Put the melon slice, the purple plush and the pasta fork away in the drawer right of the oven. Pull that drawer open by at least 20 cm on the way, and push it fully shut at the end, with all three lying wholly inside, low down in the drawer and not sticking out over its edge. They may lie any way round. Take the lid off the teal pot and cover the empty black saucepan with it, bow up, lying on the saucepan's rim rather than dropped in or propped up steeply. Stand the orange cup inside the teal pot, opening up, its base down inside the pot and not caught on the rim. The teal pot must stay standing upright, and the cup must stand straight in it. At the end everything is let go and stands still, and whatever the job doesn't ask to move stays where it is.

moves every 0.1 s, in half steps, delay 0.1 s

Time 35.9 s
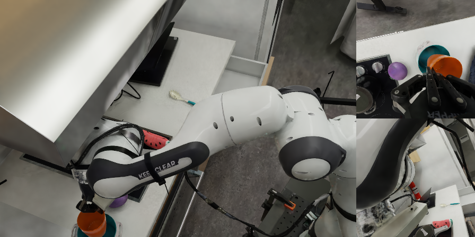C549 R446731358500599487445489417004e564640359

R500476496
R502476496
R502476496
R502478494
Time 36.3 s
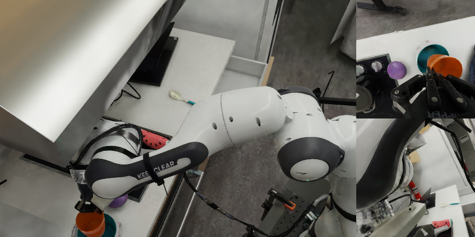C549 R445730357499599488445490417004e563641359

R504484495
R506488496
R506494501
R507496503
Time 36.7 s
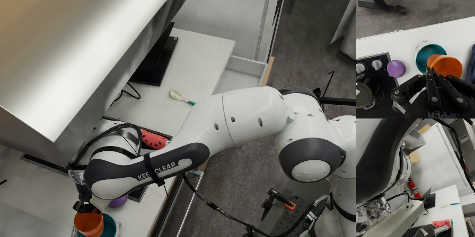C549 R445728357499599489446490416004e564640359

R506500502
R506502502
R506504502
R506504502
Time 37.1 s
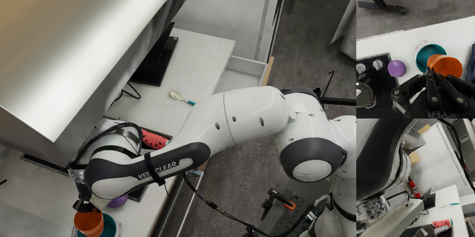C549 R445727357499599489445490417004e564640358

R504504500
hold
hold
hold
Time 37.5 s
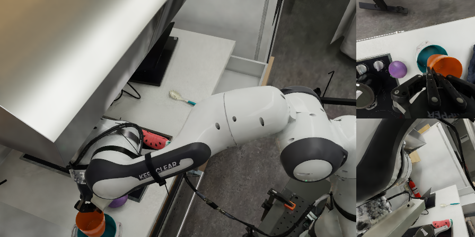C549 R446728357500599489445491417004e564640358

hold
hold
R496500500
R496500500
R496500500
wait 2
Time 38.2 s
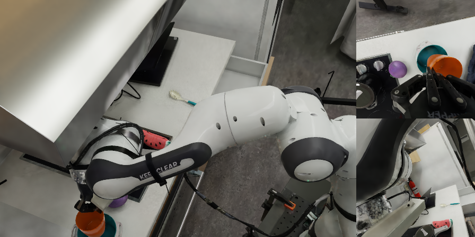C549 R446728357499599490445491417004e565640358

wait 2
R501524498504500502497
R502548496507500505497
R504570495507500505497
R506584496507500503497
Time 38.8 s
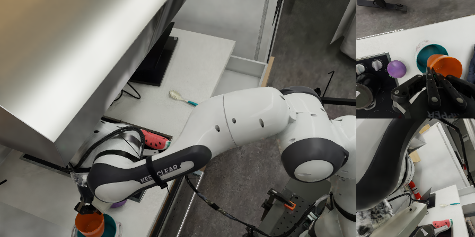C549 R445732356497600491445491417004e564640358

R504582500
R501580503
R498566504
R496554505
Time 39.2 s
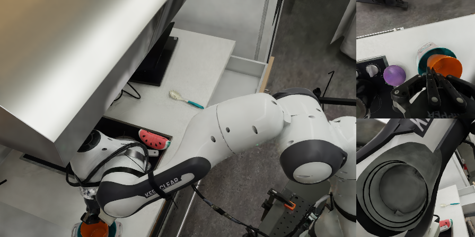C549 R447743356496600493446492416004e564640358

R494540504
R493532501
R493522501
R493514501
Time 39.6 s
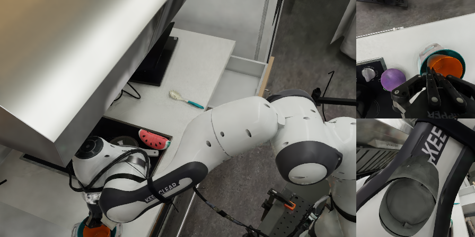C549 R447748356496600493446492417004e562642358

R493510501
R493506501
R493506501500500500514
R494504499500500500510
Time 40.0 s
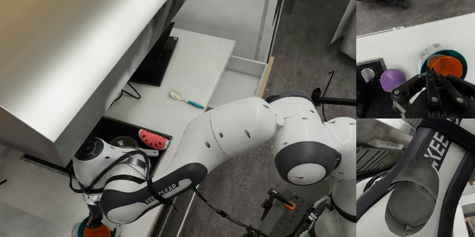C549 R447749356496600493446492416004e562642358

R494502499500500500509
R494500499
R494500499
R494500498
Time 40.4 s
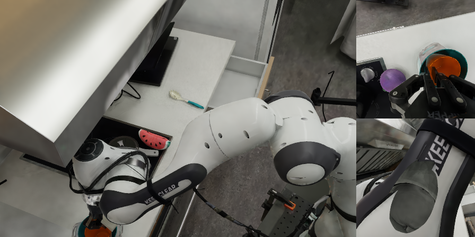C549 R447750356496600494446493416013e561642358

hold
hold
hold
hold
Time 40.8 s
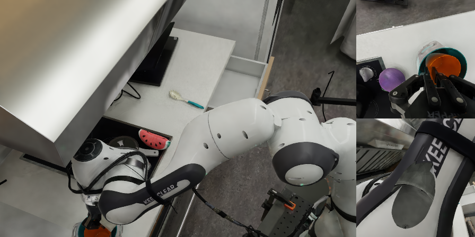C549 R446750356496600493446492416013e561643358

hold
R504498502
R504498502
R504498502
R504498502
R504498502
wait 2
R502472501
R502446501
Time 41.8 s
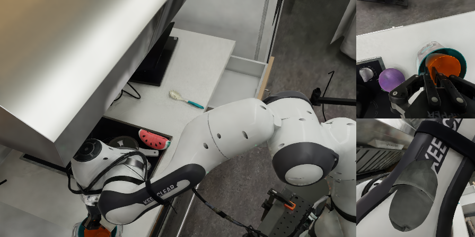C549 R446750356496600493446492416013e561643358

R502424501
R504410500498498499500
R506420511499494497540
R506436522500490496540
